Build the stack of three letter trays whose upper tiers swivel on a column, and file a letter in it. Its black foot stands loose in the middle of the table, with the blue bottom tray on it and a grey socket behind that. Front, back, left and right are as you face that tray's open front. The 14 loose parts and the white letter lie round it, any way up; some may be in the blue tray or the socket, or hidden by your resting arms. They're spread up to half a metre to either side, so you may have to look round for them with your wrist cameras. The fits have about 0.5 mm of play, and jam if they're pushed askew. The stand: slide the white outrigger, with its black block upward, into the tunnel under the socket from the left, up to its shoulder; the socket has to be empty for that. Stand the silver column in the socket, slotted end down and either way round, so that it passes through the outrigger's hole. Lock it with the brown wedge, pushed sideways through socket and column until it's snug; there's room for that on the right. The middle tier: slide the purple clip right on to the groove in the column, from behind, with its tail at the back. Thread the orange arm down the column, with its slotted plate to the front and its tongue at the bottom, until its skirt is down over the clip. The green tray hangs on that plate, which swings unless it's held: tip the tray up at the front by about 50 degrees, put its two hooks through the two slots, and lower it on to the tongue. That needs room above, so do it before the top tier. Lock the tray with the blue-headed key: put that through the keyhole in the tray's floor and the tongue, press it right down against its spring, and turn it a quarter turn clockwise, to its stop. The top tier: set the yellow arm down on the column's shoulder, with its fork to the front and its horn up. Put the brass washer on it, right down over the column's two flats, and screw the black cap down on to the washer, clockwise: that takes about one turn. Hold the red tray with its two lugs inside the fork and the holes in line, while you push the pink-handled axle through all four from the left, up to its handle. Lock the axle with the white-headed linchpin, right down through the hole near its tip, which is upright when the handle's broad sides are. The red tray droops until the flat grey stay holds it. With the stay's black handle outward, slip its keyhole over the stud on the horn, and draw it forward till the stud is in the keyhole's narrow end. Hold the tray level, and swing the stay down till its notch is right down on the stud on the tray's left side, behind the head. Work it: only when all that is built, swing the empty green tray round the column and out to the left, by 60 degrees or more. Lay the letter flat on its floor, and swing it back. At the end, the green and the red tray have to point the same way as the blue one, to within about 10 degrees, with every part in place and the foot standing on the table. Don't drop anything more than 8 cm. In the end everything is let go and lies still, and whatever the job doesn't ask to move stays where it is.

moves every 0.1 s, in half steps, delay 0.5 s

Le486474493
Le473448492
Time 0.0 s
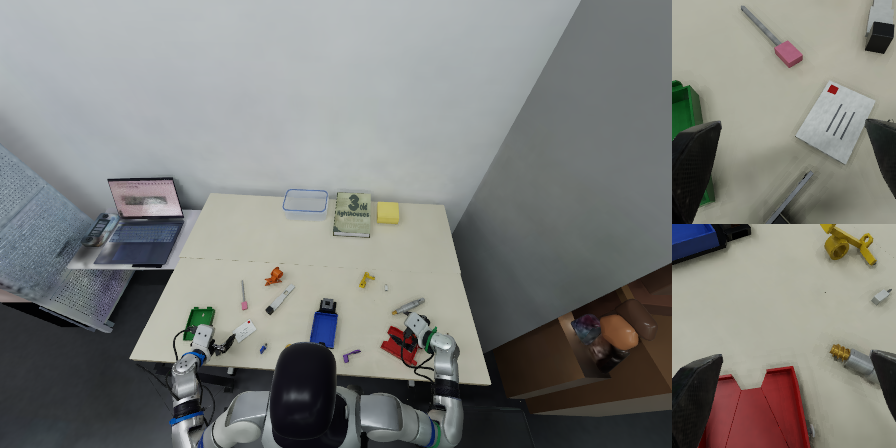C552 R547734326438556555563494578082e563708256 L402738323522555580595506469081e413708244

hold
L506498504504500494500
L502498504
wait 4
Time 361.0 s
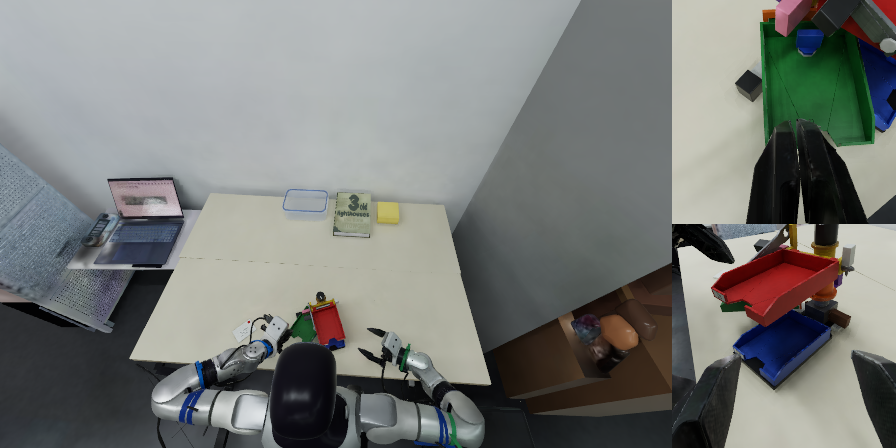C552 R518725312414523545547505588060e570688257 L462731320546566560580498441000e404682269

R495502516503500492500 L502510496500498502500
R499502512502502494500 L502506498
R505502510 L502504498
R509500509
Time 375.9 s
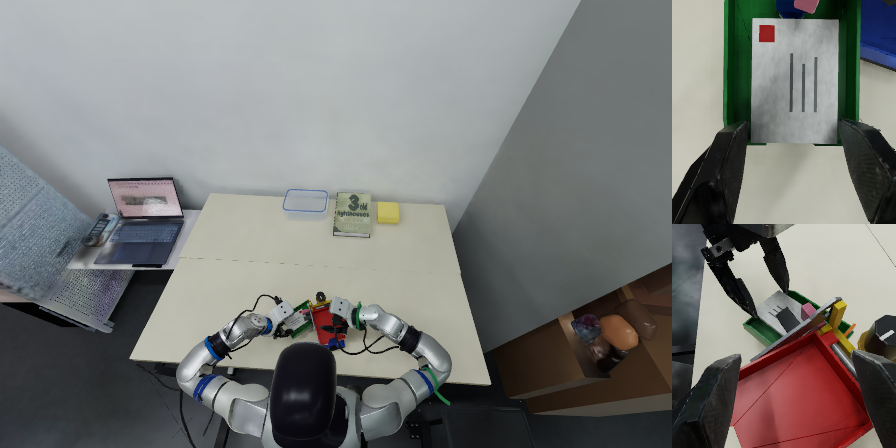C552 R486714324415550518520500598060e561692288 L458736326544585530558499418049e409692283

hold
L500504500
L500508500
L500516500
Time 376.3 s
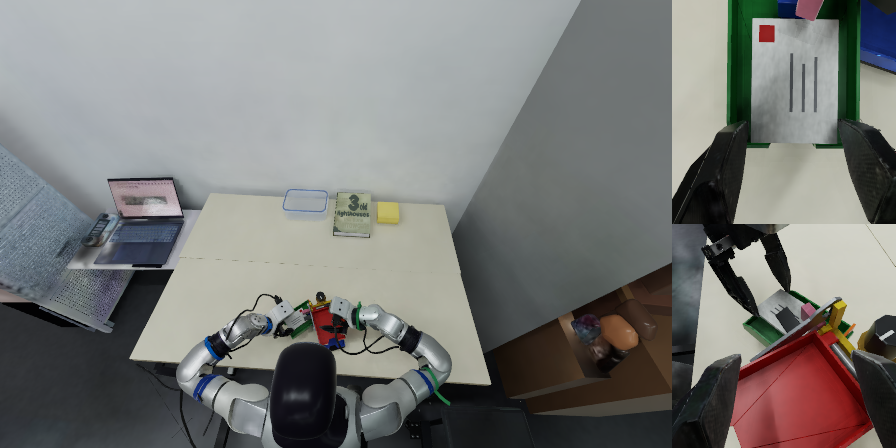C552 R486714325415550518520500598060e561692288 L459735327544584531558500418049e409692283

L500522498
L500520498
L500518498
L502518498
L502522498
L500520498
L498514498
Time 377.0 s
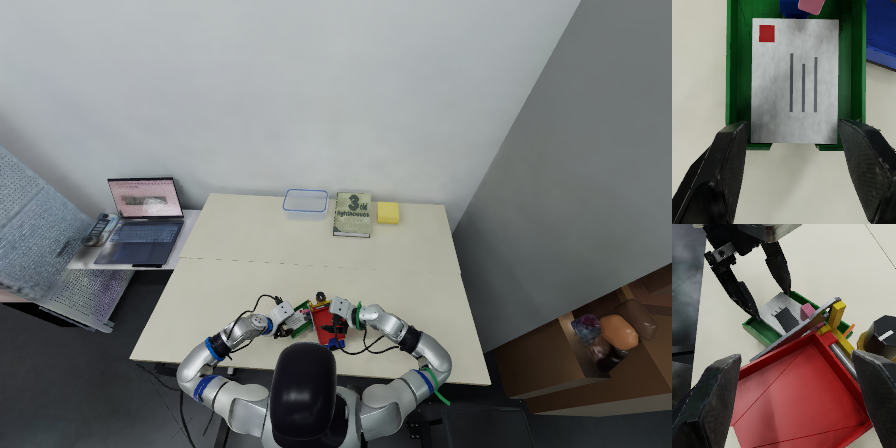C552 R486714325415550518520500598060e561692288 L458737327544584532558501418049e409692283

L500508498
L500506498
L500506498
L500504498
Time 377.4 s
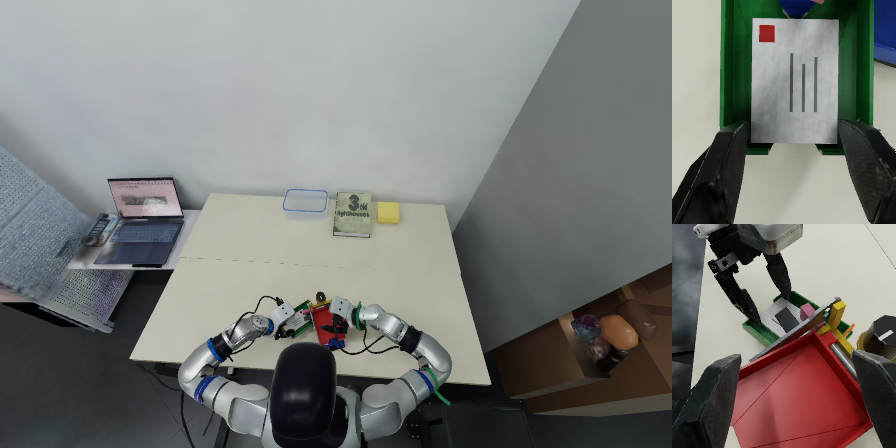C552 R486714325415550518520500598060e561692288 L459739327544584532558501418049e409694283

L500504498
L500502498
hold
hold
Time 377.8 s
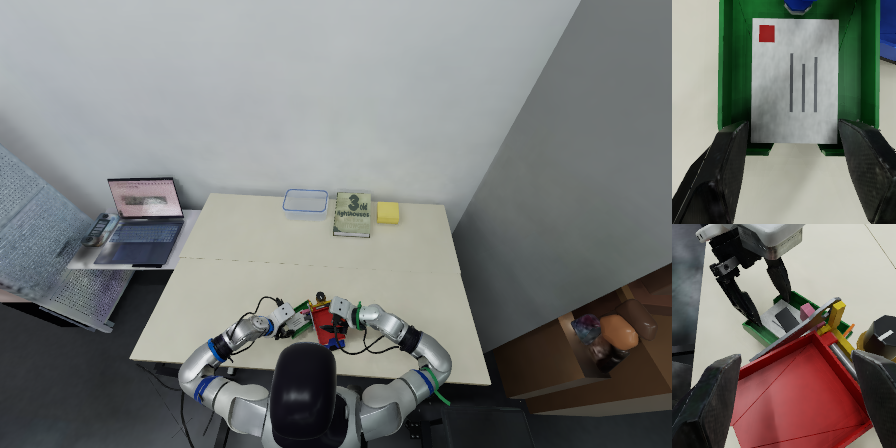C552 R486714325415550518520500598060e561692288 L458740327544584532558501418049e409694283

hold
L500502500500498502514
L500502500500498502510
L500500498498500502508
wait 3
